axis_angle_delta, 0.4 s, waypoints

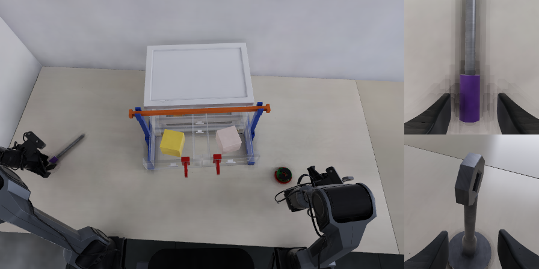R 237 -445 66, 33 -80 -51, -92 -40 2, 43. L 281 572 29, 25 -19 -95, -59 -80 1, 40. Camera 10 -6 937, 41 2 -91, 5 -100 0

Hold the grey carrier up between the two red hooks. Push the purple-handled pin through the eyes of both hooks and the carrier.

right position: 0.8 -0.9 -0.3; rotation: -0.14 -0.99 -0.10 1.2; gripper: 4.2
left position: 0.6 -0.1 -1.4; rotation: 0.89 -0.18 -0.43 1.2; gripper: 4.2
